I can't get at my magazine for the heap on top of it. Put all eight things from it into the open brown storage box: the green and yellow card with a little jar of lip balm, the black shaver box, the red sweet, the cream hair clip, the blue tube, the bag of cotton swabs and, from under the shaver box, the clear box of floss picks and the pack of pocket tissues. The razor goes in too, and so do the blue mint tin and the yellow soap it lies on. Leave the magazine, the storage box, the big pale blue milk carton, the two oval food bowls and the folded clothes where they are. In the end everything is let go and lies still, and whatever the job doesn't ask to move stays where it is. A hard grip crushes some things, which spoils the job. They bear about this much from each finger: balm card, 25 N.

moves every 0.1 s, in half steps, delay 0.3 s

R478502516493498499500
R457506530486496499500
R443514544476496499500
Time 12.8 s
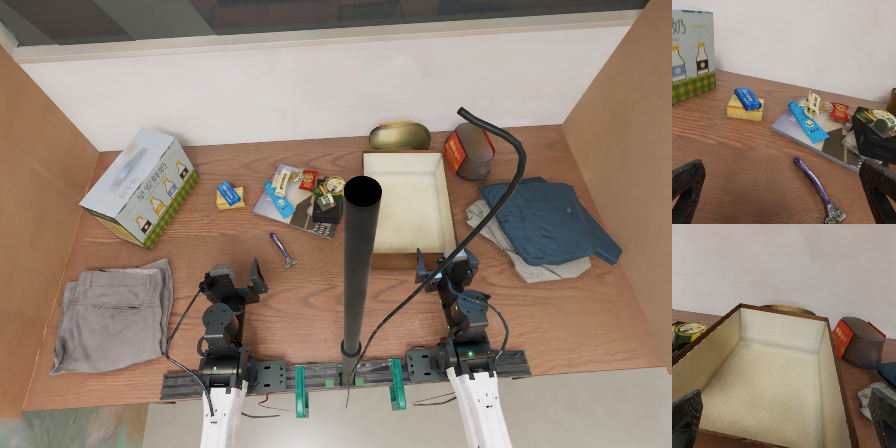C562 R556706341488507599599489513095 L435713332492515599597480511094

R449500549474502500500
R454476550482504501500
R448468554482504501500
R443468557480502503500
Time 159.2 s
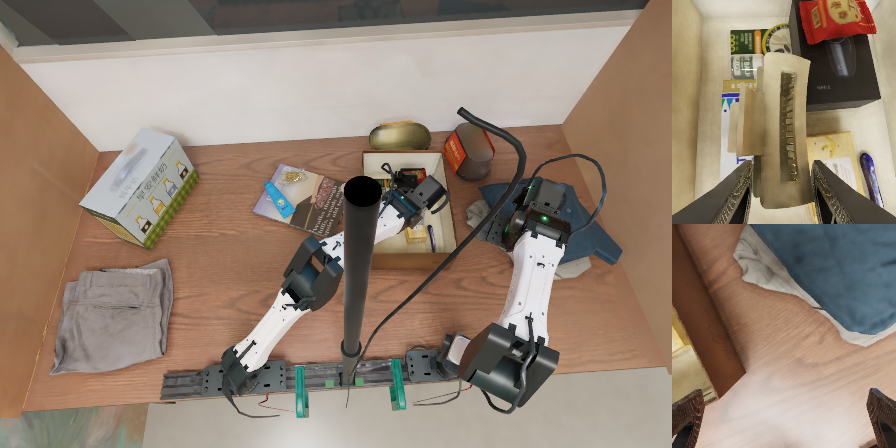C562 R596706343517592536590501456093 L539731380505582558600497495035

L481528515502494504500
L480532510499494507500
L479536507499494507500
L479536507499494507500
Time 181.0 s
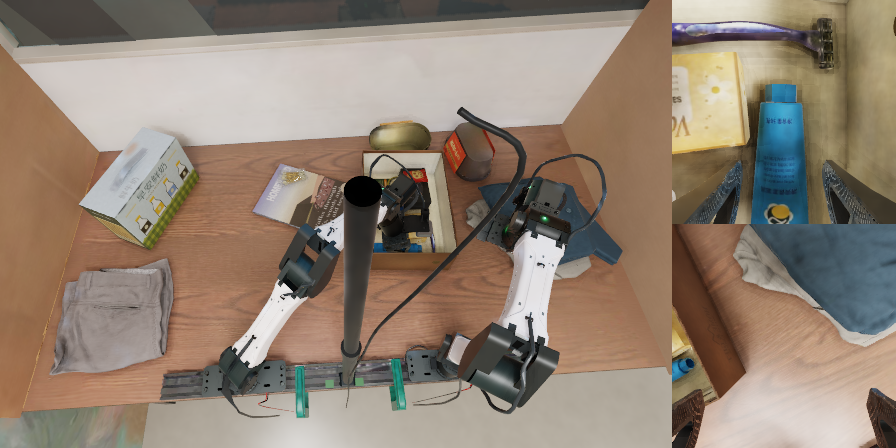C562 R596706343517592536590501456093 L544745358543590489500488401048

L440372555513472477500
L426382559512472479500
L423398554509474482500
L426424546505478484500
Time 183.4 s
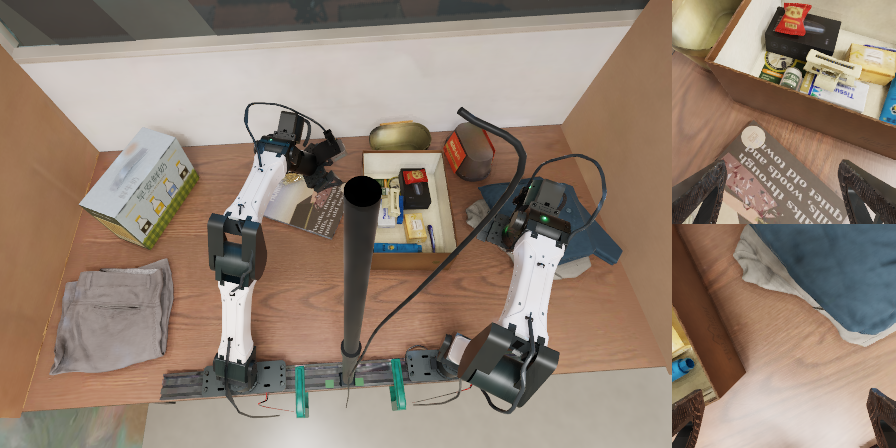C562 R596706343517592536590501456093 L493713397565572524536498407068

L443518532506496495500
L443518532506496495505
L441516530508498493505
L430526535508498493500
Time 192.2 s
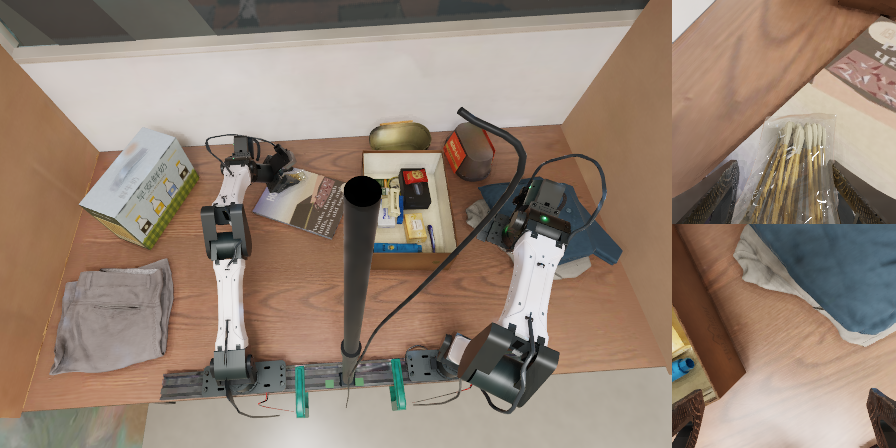C562 R596706343517592536590501456093 L461751422573559534541502409052

L498438496
L498406493506498499500
L520370477508494499500
L540338465513492500500
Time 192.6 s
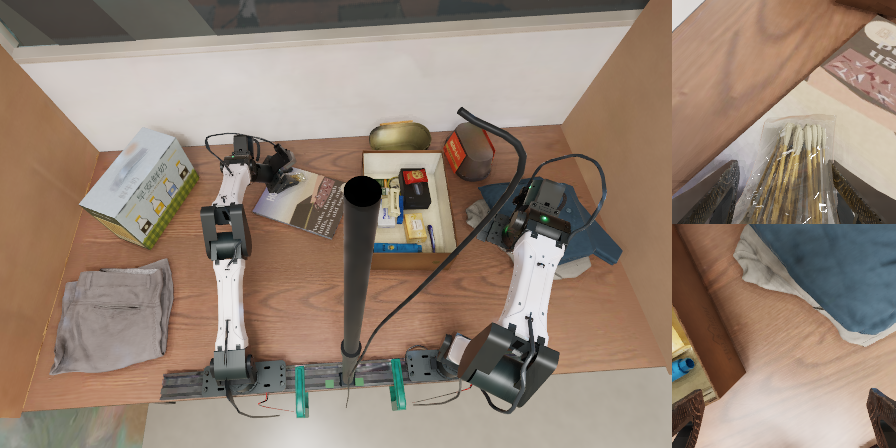C562 R596706343517592536590501456093 L461751421572562532542499409052

L539352485517494498506
L565356482516494499500
L580378468511492499506
L500500500500500500500
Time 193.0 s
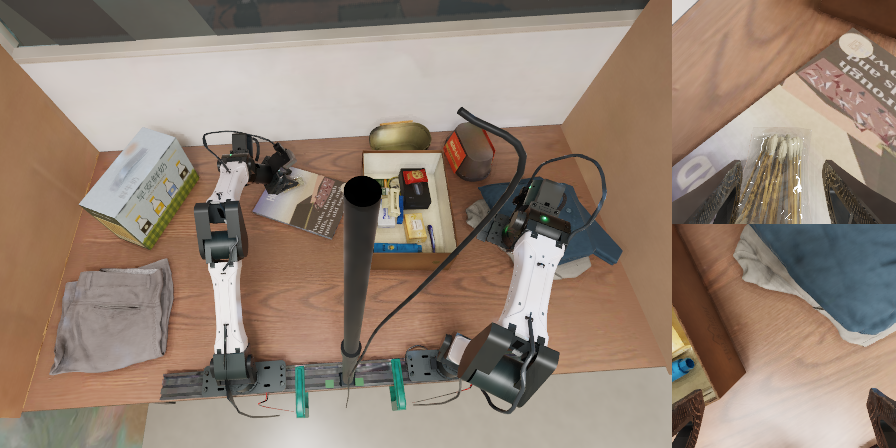C562 R596706343517592536590501456093 L462741415569565532546496411048

L500500500500500500506
L485506509
L496490505507500498506
L506472512511504496500
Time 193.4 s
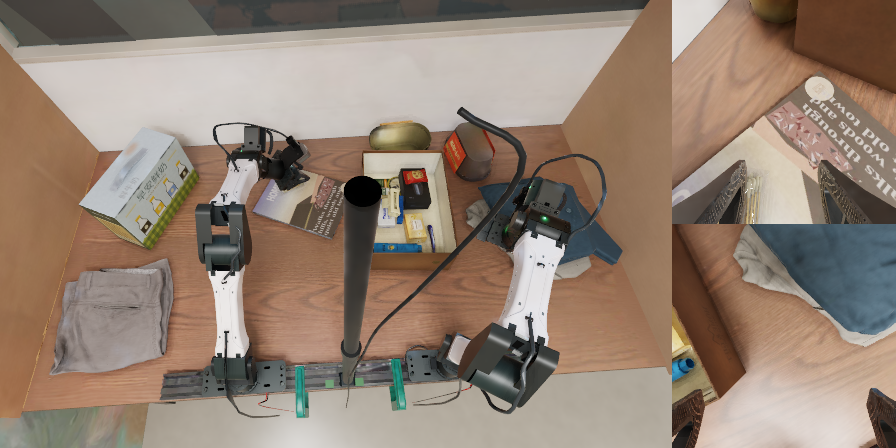C562 R596706343517592536590501456093 L471733410567567533547497412042

L506468512511504496506
L506466512511504496500
L507466513511504496506
L509468512511504496500
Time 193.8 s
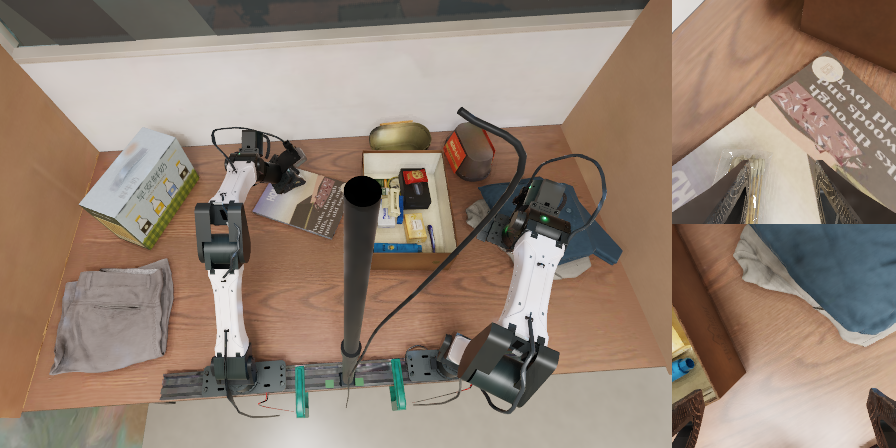C562 R596706343517592536590501456093 L468737410565569533549495413037

L506468512511504496506
L506470512509504495500
L505474509508502496506
L504482505507502498500
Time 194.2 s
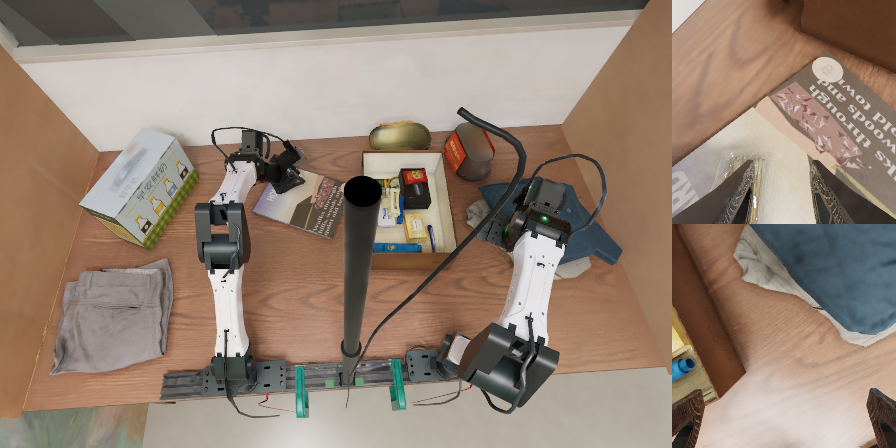C562 R596706343517592536590501456093 L468736410565568533548496413033

L500492500503500500506
L500492497
L500494497500500500506
L500494497
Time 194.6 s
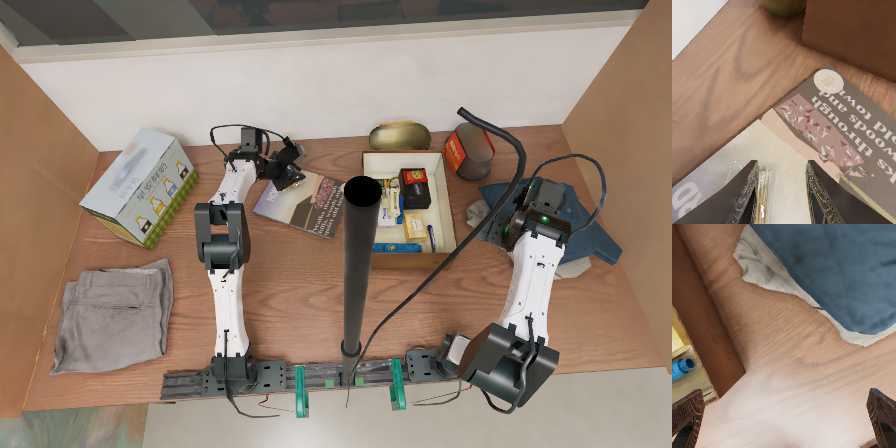C562 R596706343517592536590501456093 L469734411567566534547498412028

L500496497500500500506
hold
L500500497500500500506
L500504497
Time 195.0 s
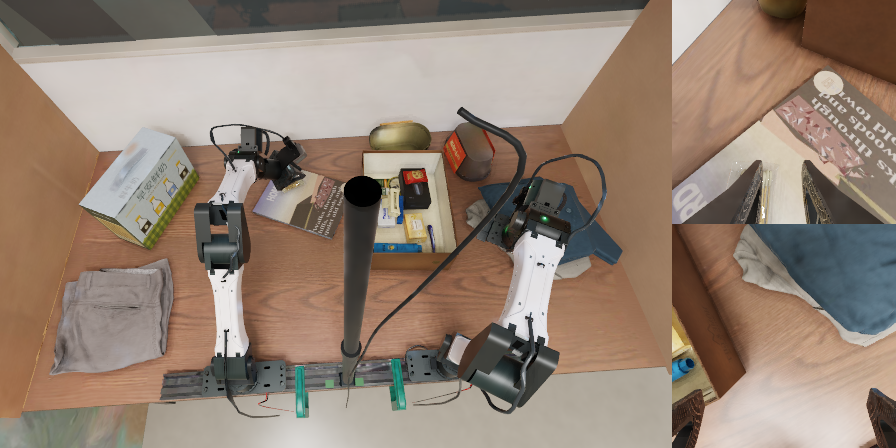C562 R596706343517592536590501456093 L469733412567565535547498412023

L500506497497500500506
L500508497
L500508497497500500506
L500508497
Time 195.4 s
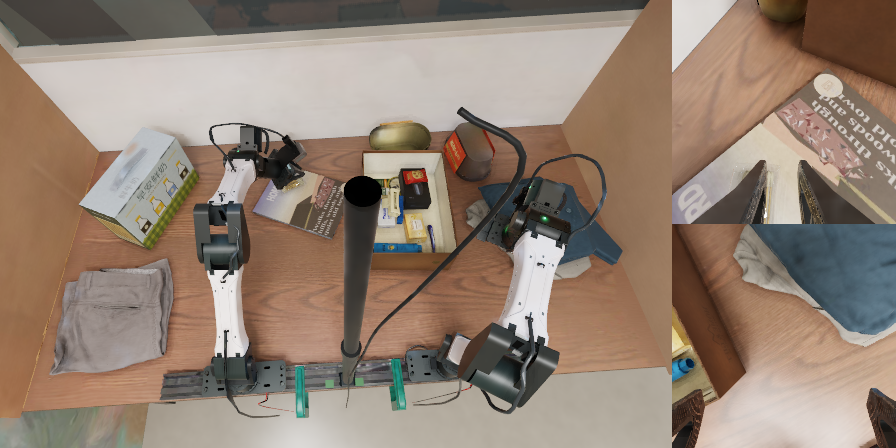C562 R596706343517592536590501456093 L469732412567565535547499412018

L500508497497500500506
L500508497
L500508497497500500506
L500506497
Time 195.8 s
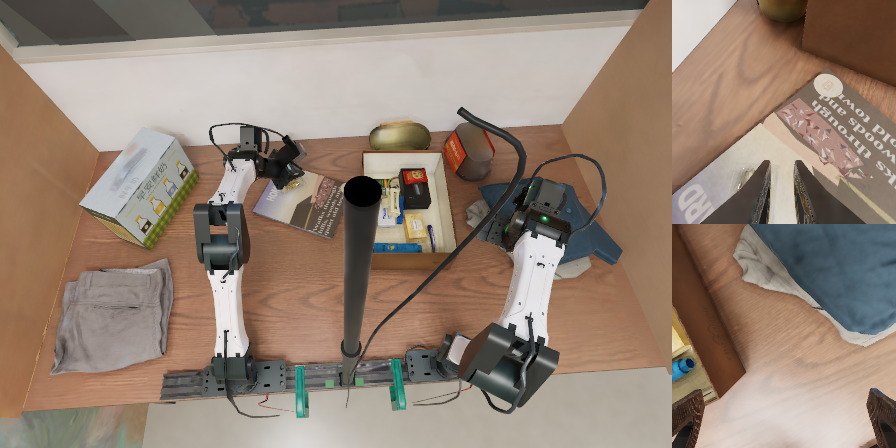C562 R596706343517592536590501456093 L469732412567565535547499412013

L500506500500500500506
L500506500
L500506500500500500506
hold
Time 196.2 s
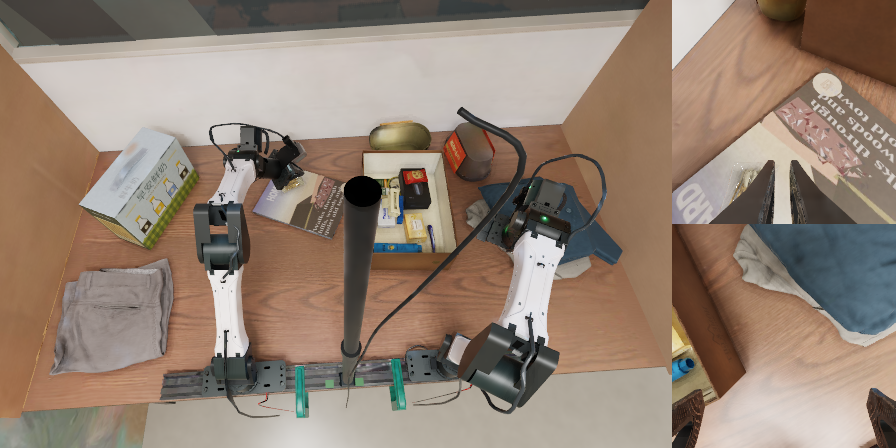C562 R596706343517592536590501456093 L469732411567565535547499412008

L500502503500500500506
hold
L500502503500500500506
hold
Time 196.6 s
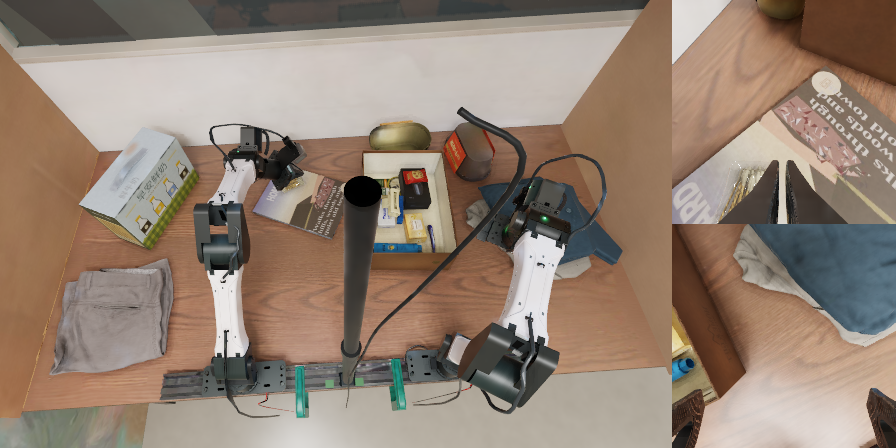C562 R596706343517592536590501456093 L469732411567566535547498412004

L500502503500500500506
hold
hold
L482508507504506501540
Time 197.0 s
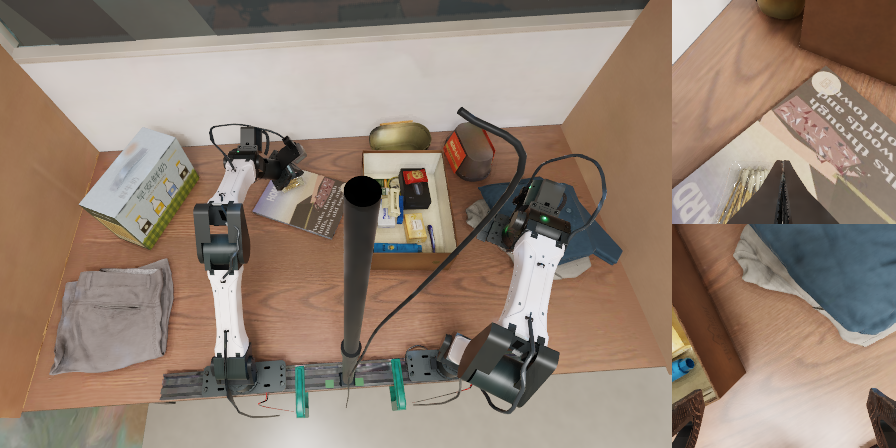C562 R596706343517592536590501456093 L469732411567566535547498412000

L466516511506512502540
L455522516506516502540
L448528518509516502540
L455526516509514502529
L469518511509514502509
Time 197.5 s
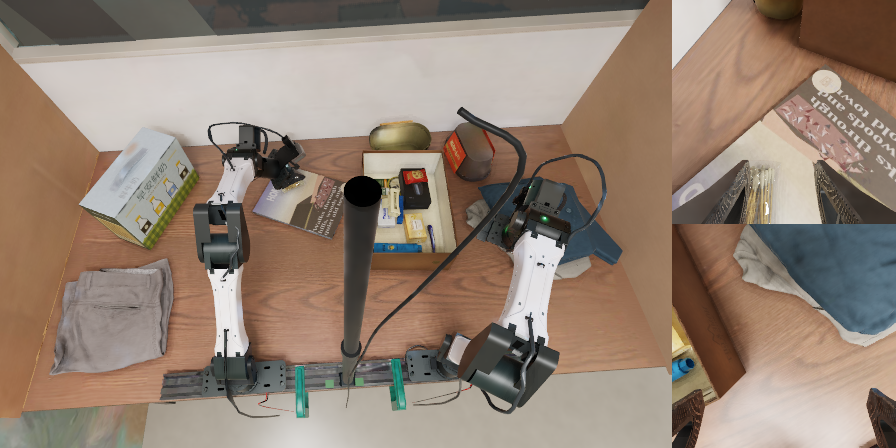C562 R596706343517592536590501456093 L467733412568566533544500410044

L478512508508512499500
L481512508508510499500
L479514504504508498500
L479516504501508498500
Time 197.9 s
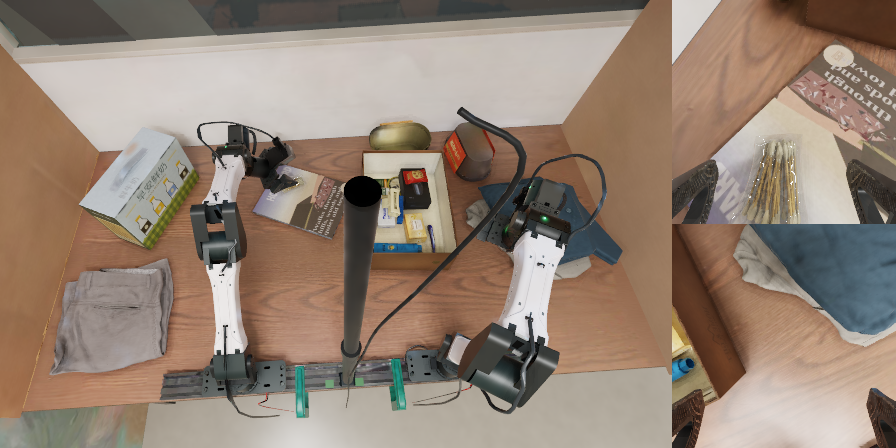C562 R596706343517592536590501456093 L461736414569566531538503408078

L478516506503508500500
L479514507503506500500
L485512503
L490510500
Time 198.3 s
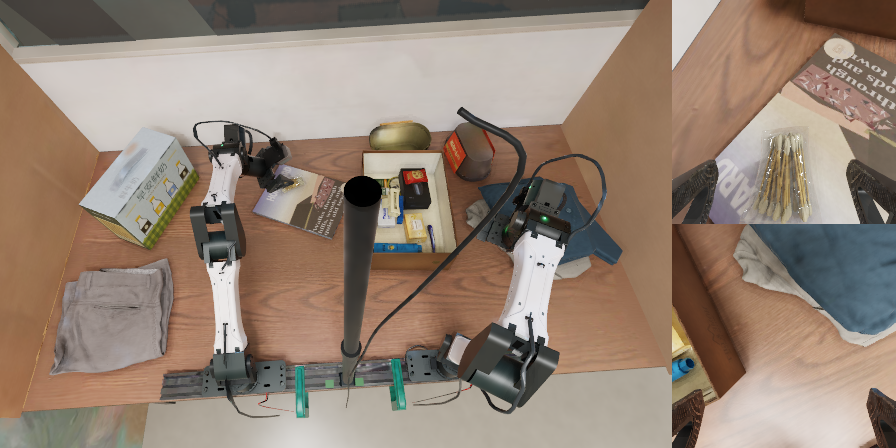C562 R596706343517592536590501456093 L458737415570565529534505406078

L494508498
L494508498
L494510498
L494510498
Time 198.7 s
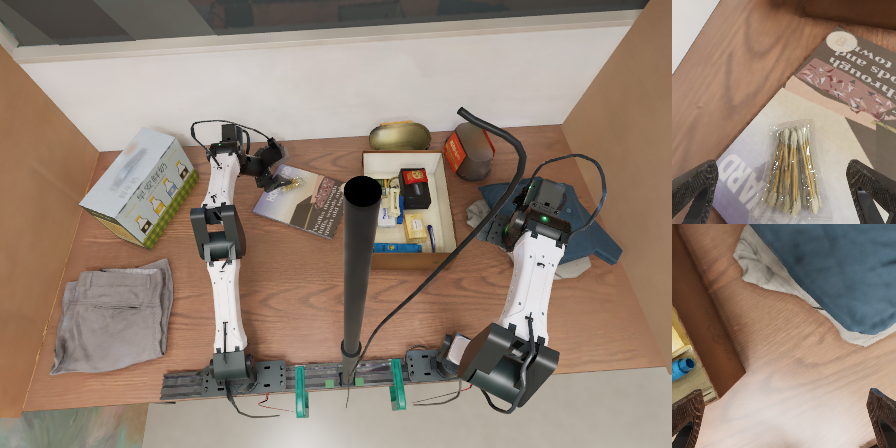C562 R596706343517592536590501456093 L457737416570565529532507406078

L494508498
L496508499
L497504500
hold
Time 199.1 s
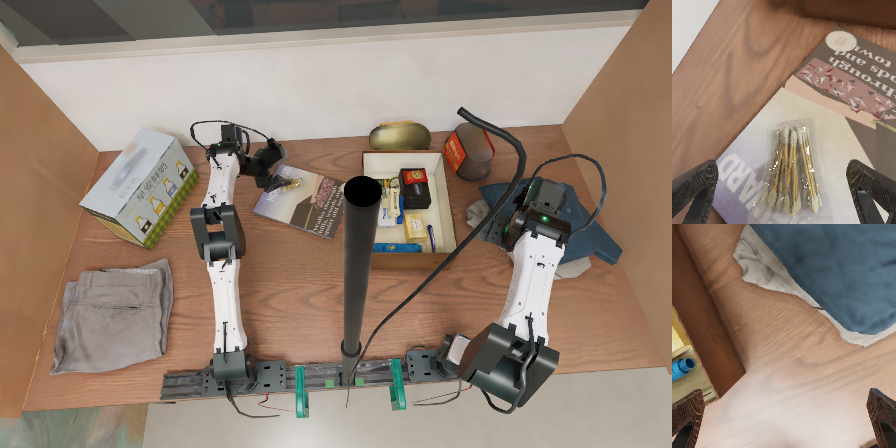C562 R596706343517592536590501456093 L456738415571565528532507405078

hold
hold
hold
hold
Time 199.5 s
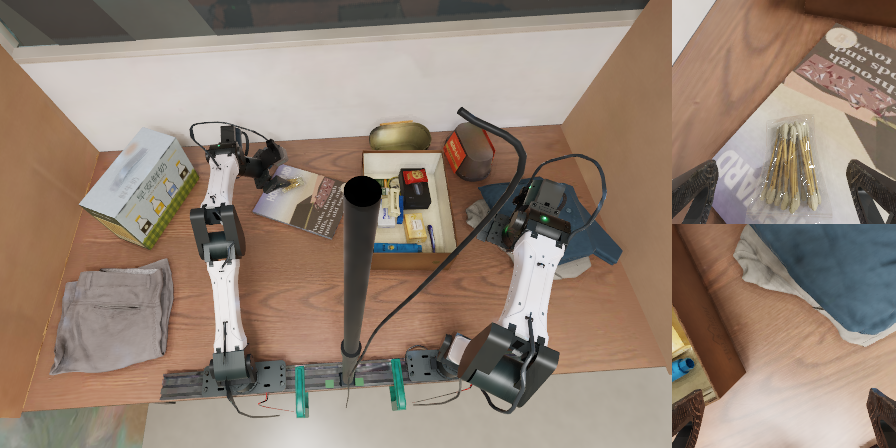C562 R596706343517592536590501456093 L456739415571565528532506405078

L516520499
L530536500497500500500
L533542493493500499500
L533540493492500501500
L538542494492500501500
L535544494490500503500
L529548492488498503500
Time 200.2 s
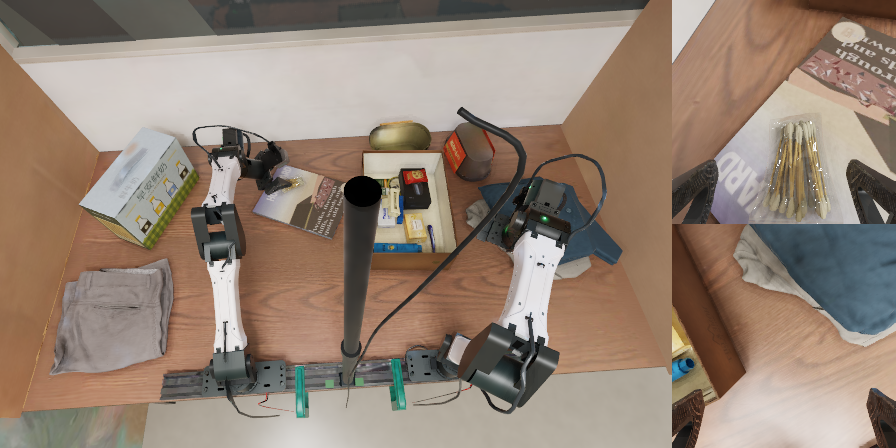C562 R596706343517592536590501456093 L456742417571564530532508406078

L522546492488498503500
L518540496490498503500
L516536499493498502500
L518532503495498504500
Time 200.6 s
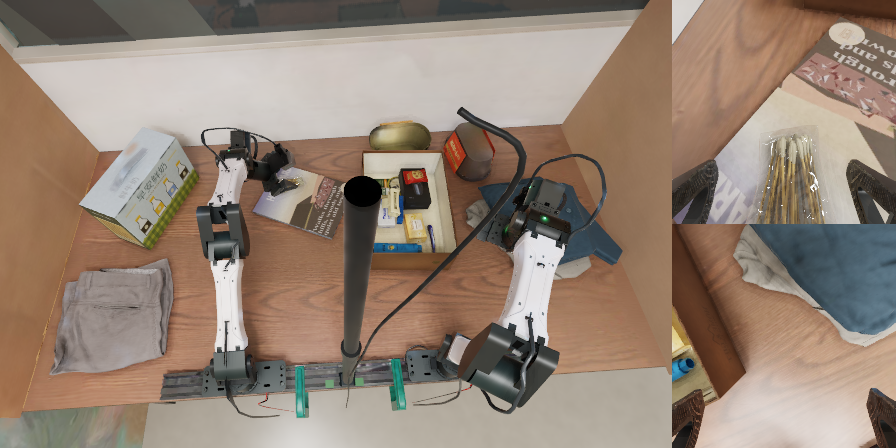C562 R596706343517592536590501456093 L461745417572564528531507405078

L518524506
L517516508
L515510507
L512506507
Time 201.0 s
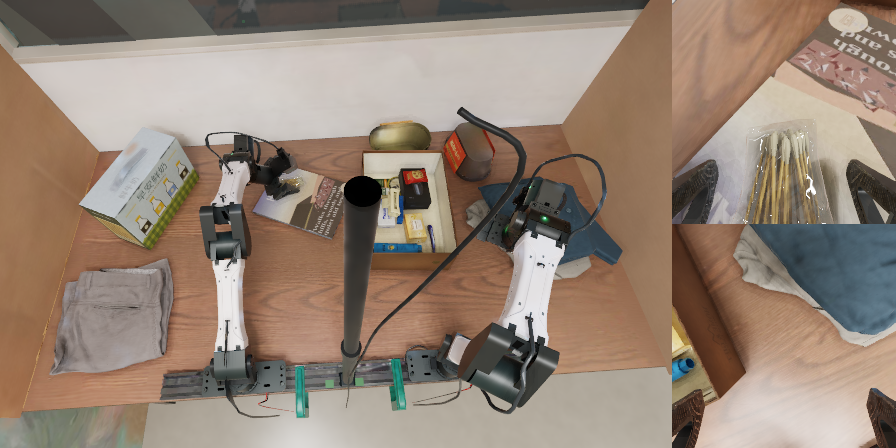C562 R596706343517592536590501456093 L462750416572564526531503405078

L511504506
L509506505
L509506505
L510506503
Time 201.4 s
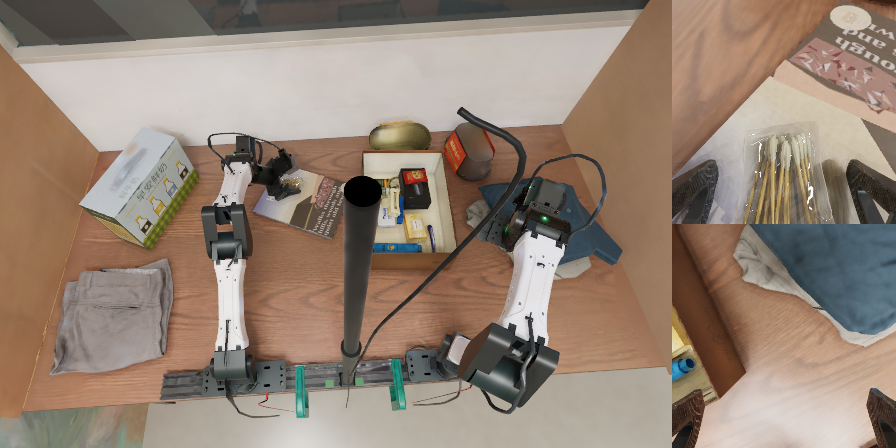C562 R596706343517592536590501456093 L463751416572564526531503405078

L510506503
L504504501
L500504500
hold
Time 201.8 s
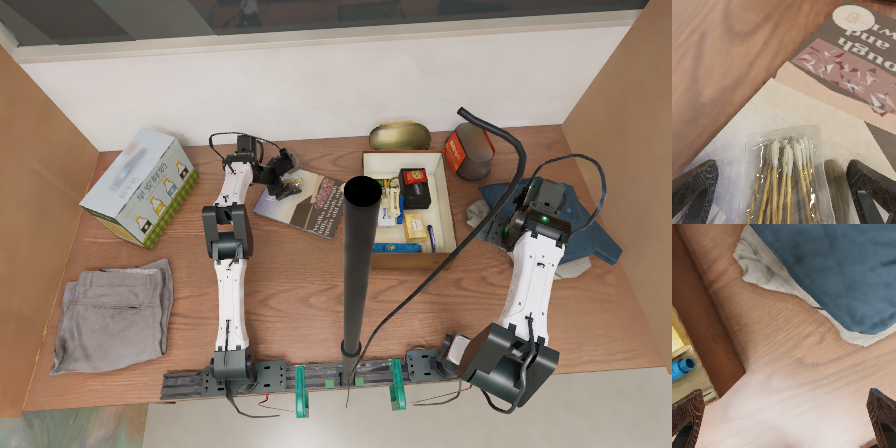C562 R596706343517592536590501456093 L463751417571565526531504405078

hold
hold
L497502500498498499495
L497502500498498499495
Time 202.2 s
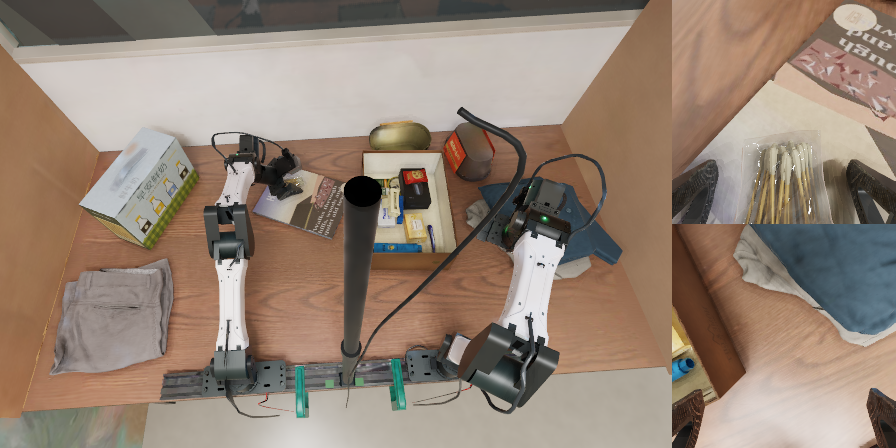C562 R596706343517592536590501456093 L464752417571566526532503405078

L497502500498498499493
L498502499498500499493
L500502497500500500493
L501500498500500500493
L500500497498500499493
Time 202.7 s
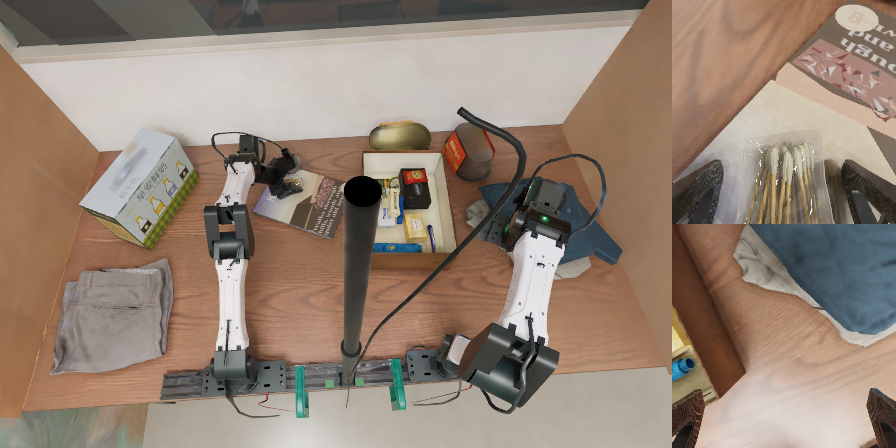C562 R596706343517592536590501456093 L464752417571566526532503405070

L499502494497500500493
L501502496497500500493
L501502496497500500493
L501502496497500500493
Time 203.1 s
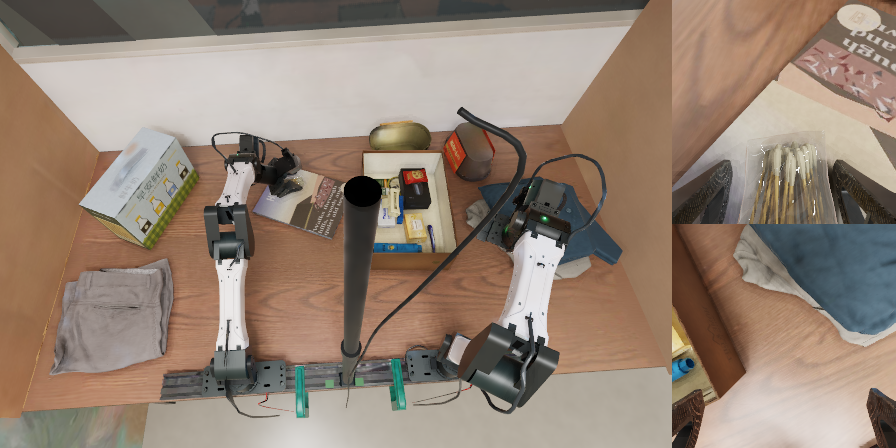C562 R596706343517592536590501456093 L464752418571566527532504405059

L500502497498500499493
L500500497500500500493
L500500497500500500493
L500502497500500500493
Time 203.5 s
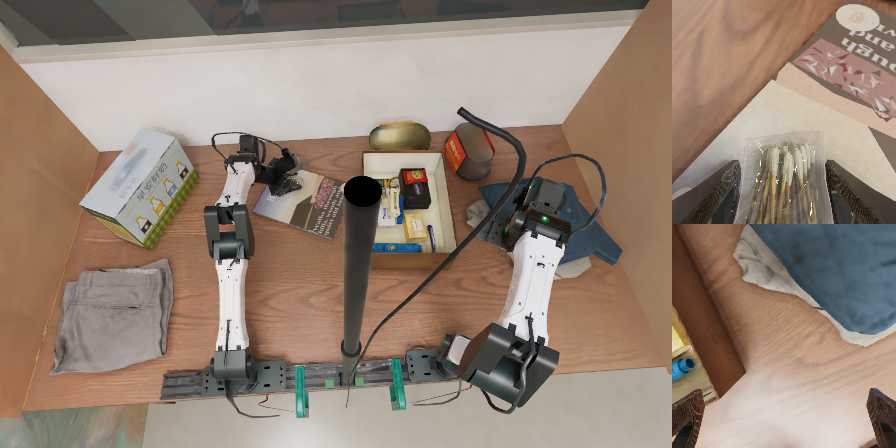C562 R596706343517592536590501456093 L464752417571566526532503405049

L498502499499500502493
L498502499499500502494
L497500500499500502495
L499500502500500503506
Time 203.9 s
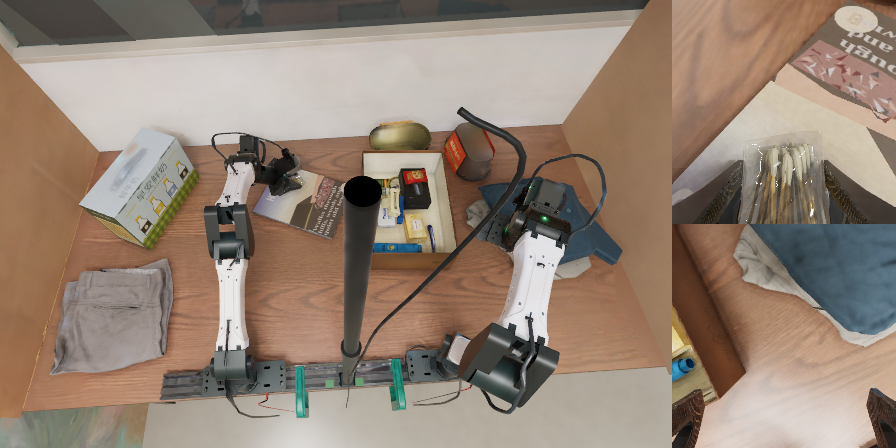C562 R596706343517592536590501456093 L464752417571565526532503405044

hold
hold
L498500503
L496486505
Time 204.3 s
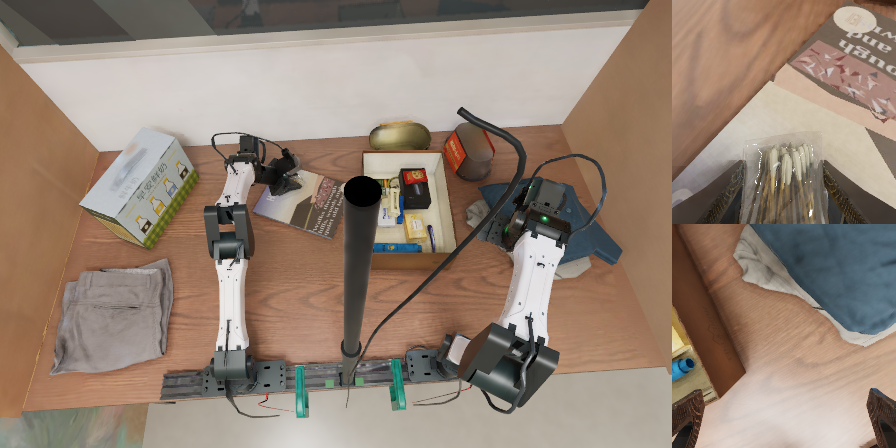C562 R596706343517592536590501456093 L464752417571565526532503405042

L498470506
L500440500504496498500
L504412495507496498500
L526378477505490496500
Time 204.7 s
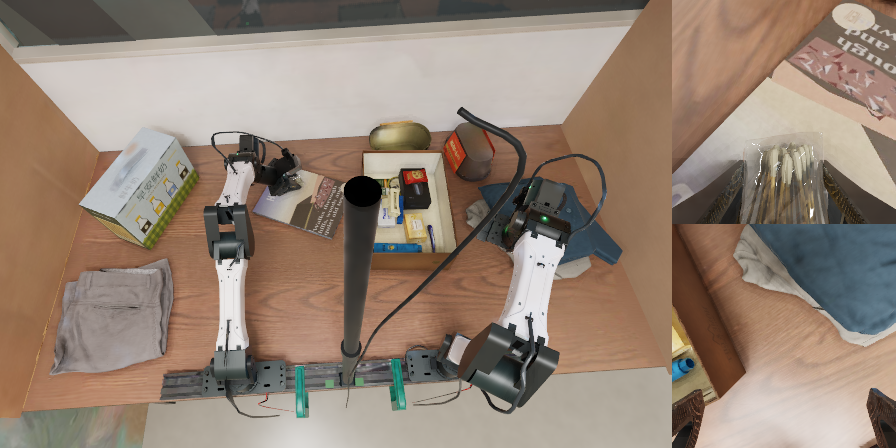C562 R596706343517592536590501456093 L464751416570567525533501405042

L545336471511486496500
L542354482514490495500
L566366473509488495500
L579394460504482495500
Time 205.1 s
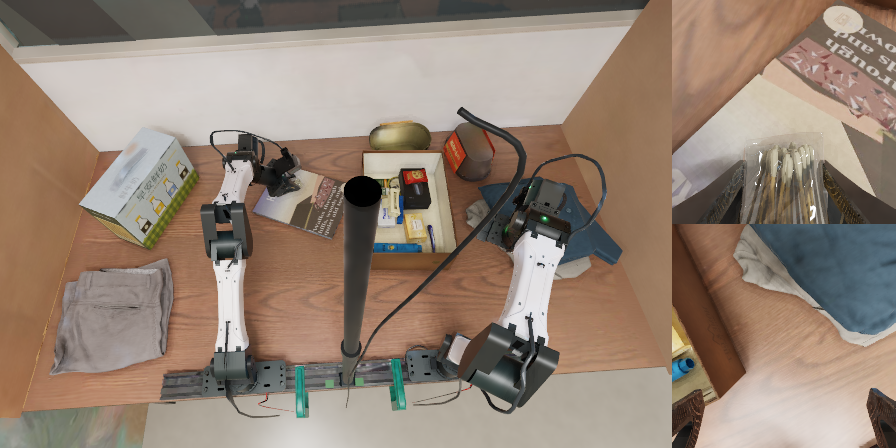C562 R596706343517592536590501456093 L464747413568569525536498407042

L585414452495480496500
L587410456498482496500
L575412465501480496500
L547432475501484496500
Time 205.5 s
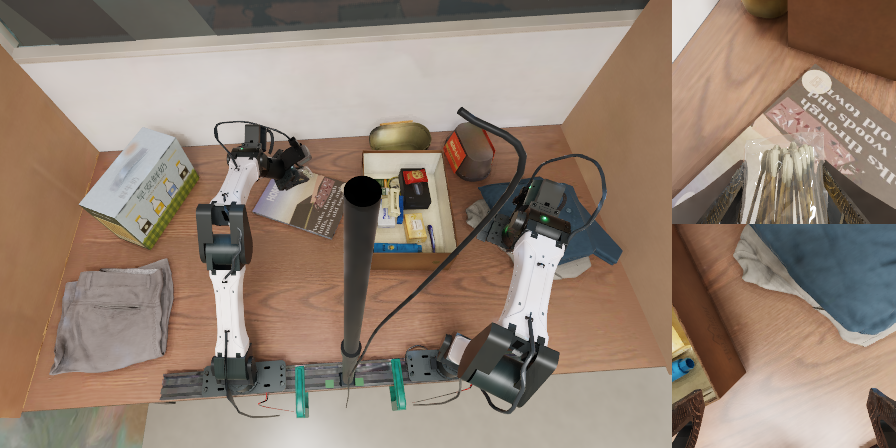C562 R596706343517592536590501456093 L472731409566568532541503409042

L547438475501484496500
L555440472504484495500
L568434464505484496500
L558434471505488496500
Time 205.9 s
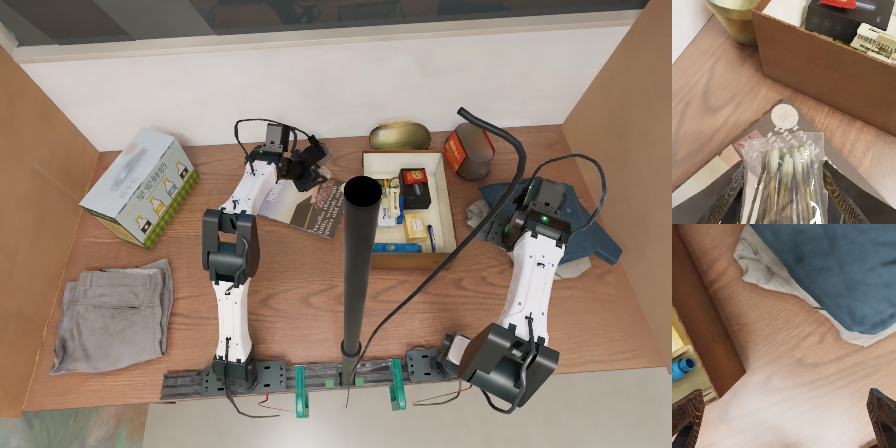C562 R596706343517592536590501456093 L486723403563570535548500412042

L556434473506488495500
L558440471505486496500
L565440465505484496500
L552444472506488495500
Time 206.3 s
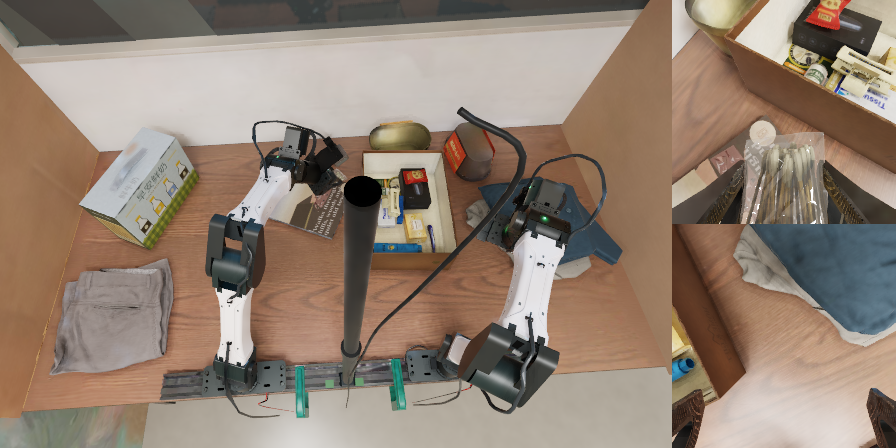C562 R596706343517592536590501456093 L496719398560571537552500415042

L558444471506488495500
L560450471505486496500
L567450469505484496500
L555450474508488496500
